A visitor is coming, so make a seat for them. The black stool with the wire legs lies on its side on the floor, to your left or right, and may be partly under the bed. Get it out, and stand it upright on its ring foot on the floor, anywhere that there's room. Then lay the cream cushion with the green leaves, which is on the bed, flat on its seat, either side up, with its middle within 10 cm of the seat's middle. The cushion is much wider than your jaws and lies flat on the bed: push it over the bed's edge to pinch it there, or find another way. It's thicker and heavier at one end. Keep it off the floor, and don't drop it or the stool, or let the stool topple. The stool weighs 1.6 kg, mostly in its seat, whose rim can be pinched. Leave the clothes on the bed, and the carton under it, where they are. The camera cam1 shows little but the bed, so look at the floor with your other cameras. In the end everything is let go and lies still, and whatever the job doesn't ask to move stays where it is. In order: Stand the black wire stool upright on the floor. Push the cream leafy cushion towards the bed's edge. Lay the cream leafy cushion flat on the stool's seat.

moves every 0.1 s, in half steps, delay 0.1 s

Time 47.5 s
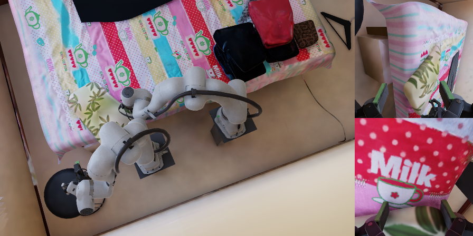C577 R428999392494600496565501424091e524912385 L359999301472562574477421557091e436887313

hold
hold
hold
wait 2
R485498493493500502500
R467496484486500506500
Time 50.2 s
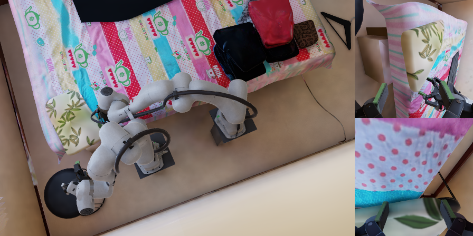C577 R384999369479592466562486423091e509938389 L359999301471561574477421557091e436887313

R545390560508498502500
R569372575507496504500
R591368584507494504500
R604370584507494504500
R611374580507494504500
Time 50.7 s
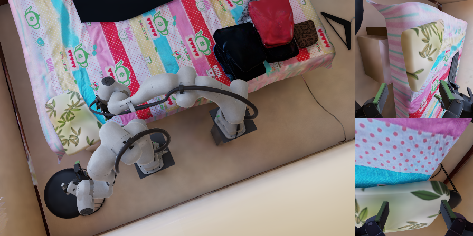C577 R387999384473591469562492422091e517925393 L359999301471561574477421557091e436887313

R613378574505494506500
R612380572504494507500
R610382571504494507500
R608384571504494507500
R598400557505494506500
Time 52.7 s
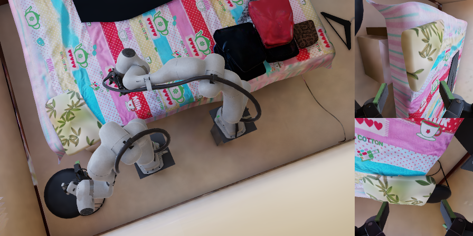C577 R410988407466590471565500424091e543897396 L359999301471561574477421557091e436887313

R495502503
R495502503
R495502503
R496502501
R496502501
R496502501
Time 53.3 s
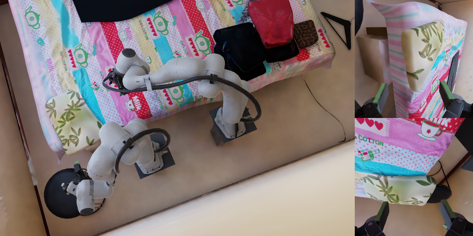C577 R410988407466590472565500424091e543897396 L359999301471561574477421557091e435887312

R496502501 L502516513509498505500
R496502501 L504530528518496510500
R496502501 L511552547531494516500
R496500501 L515572555539494516500
R496498501 L513566540532496512500
R496498501 L511574539532498512500
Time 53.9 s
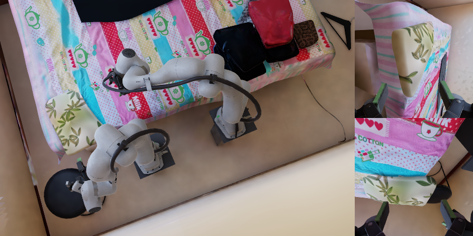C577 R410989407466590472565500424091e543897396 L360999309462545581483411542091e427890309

L506574544536498513500
L502560536530498511500
L500570540532498512500
L501576544537498516500
L500562535530500511500
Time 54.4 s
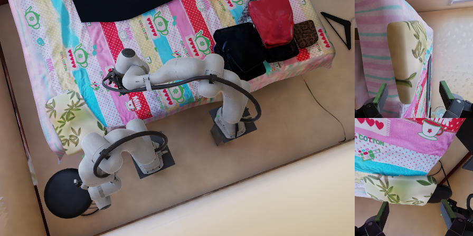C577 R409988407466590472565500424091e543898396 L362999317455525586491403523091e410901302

L499570544532500512500
L497572551536500513500
L492558546530500511500
L486552554524500510500
L475542561517502505500
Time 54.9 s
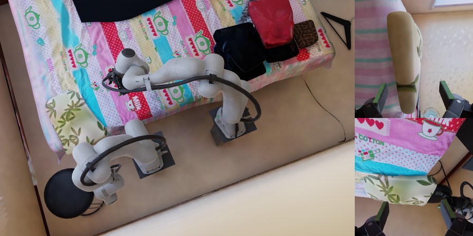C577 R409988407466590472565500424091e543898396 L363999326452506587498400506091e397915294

L477526549513502504500
L474516551508504502500
L475510549506504502500
L475508549
L480510544502506499500
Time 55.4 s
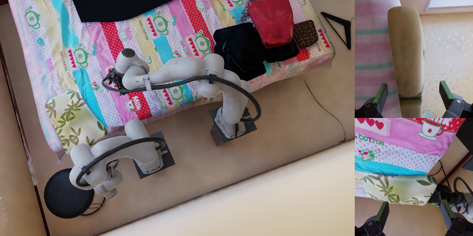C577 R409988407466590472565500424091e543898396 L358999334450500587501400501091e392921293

L485514541501506498500
L488516538499506496500
L491516535499504496500
L494516534499504496500
L494516534499504496500
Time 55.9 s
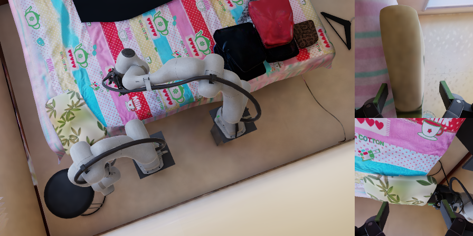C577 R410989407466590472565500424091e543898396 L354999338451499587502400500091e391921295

L496516534499506496500
L496516532499506496500
L500516527499506496500
L501516523499504496500
L503516518497504495500
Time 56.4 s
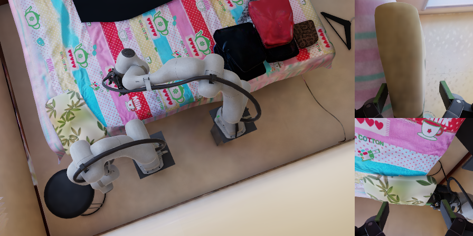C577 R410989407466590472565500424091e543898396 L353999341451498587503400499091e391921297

L505516518498504493500
L505516516500504494500
L505514518499504496500
L504512516499504496500
L503510511
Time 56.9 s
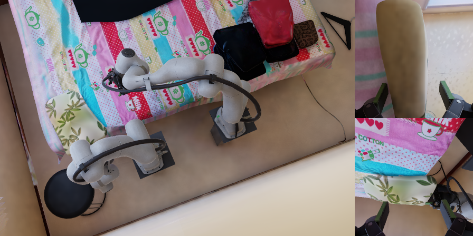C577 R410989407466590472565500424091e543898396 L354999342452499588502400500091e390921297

L501506504
hold
hold
L497500495
L497498495
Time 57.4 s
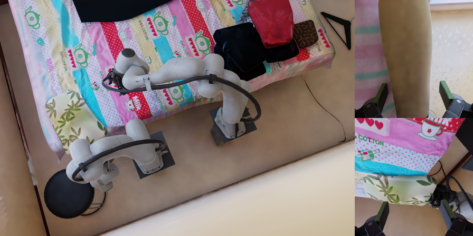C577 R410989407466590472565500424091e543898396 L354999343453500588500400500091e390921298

L497498495
L497498495
L497498495
L499498496
L499498498
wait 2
L501500498500500500460
L501500498500500500460
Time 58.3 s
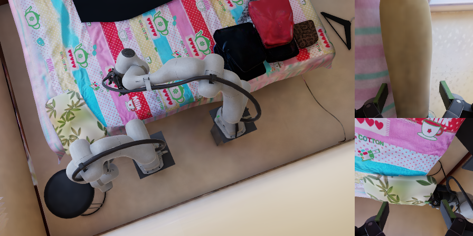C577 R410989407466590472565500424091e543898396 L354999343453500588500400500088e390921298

L500500500500500500460
L500500500500500500460
L502498501500500500460
L499496502502500501460
L499494502502500501460
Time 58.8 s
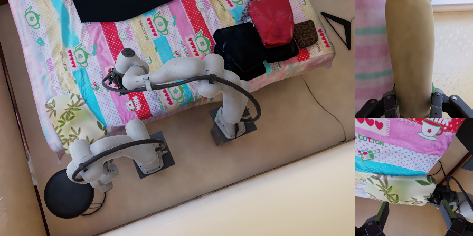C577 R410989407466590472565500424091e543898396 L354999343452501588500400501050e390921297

L499496502502500501460
L499496502502500501460
L499496502
L499496502
L499496502
L499496502
L499496502
L501496502
L501496502
L499496502
L499496502
hold
L498464493505496504490
L495432484510490507490
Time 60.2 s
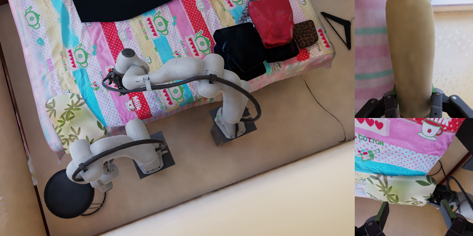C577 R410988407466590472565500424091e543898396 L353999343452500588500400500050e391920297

L490400449512476508490
L486376416512464508490
L485386393506458506490
L486406387503458505490
L489428392501460502490
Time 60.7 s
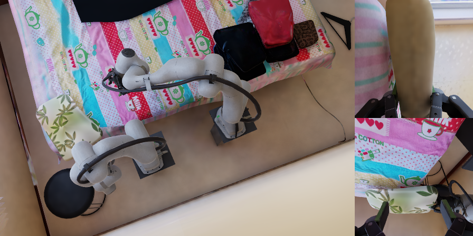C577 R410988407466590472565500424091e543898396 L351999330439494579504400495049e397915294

L492448422501470502490
L492464424501472502490
L492474422501472502490
L490478409501470502490
L493478420501474504490
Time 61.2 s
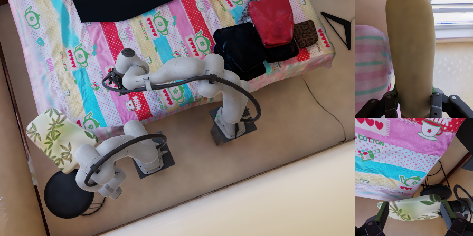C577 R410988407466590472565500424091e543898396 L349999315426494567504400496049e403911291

L495482415501474504490
L494488410501474504490
L491494401503470505490
L492496416503476505490
L493504412503476505490
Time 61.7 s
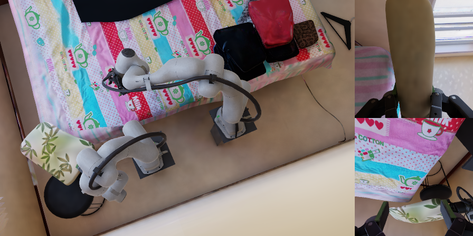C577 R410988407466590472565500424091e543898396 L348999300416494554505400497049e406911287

L496512409503476505490
L496516398503472505490
L497514413503478505490
L503520415503478505490
L505528414501478504490
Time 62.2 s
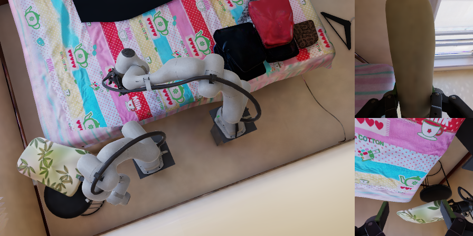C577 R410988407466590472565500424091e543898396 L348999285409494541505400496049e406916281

L507534408501474504490
L508530421500478506490
L512538426499480504490
L518546428499480504490
L521556425497480503490
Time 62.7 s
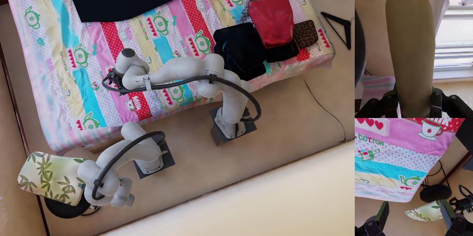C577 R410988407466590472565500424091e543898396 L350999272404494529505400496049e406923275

L519546439496484505490
L528550442494484505490
L536552444493482504490
L545558441493480504490
L540546450493484504490
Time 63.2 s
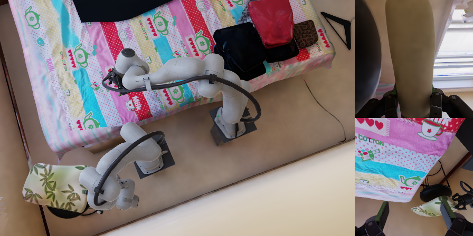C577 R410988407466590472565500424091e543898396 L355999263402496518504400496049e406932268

L546548453494486505490
L551548457493486504490
L553550458493486504490
L540536466493488504490
L526538477493492504490
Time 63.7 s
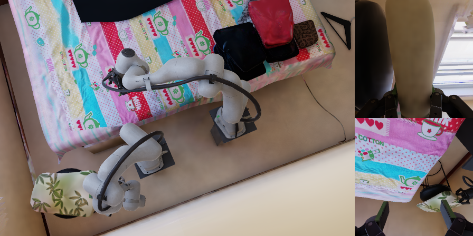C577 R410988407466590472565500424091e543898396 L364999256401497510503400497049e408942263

L513536483493496504490
L507536490493498504490
L505528491493498504490
L502524494494498505490
L500520494494498505490
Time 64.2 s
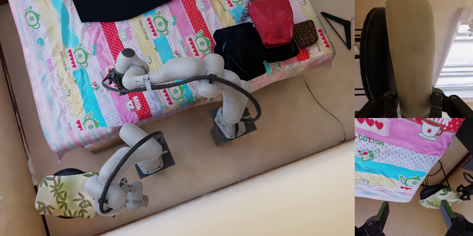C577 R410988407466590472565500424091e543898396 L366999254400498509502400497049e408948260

L497518495494498505490
L495516494493498504490
L495516494493498504490
L497516495493498504490
L497514495493498504490
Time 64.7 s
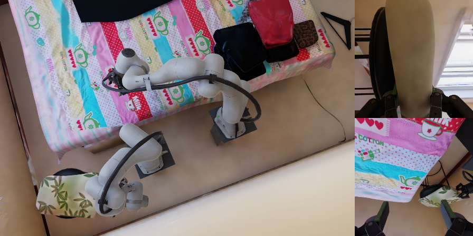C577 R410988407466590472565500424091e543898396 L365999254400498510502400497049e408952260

L499510496494498505490
L499508496495496503490
L501506496495496503490
L501506496495496503490
L501504496494496500490
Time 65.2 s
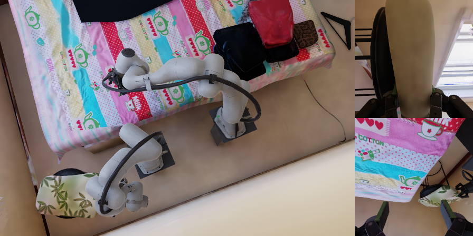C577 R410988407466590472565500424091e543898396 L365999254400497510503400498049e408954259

L501504496496498501490
L501502496
L501502496
hold
hold
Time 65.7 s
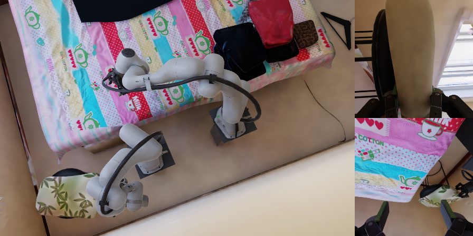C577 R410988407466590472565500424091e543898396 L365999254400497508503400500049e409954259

hold
hold
hold
L499500502500500500540
L499500502500500500540
L499500502500500500540
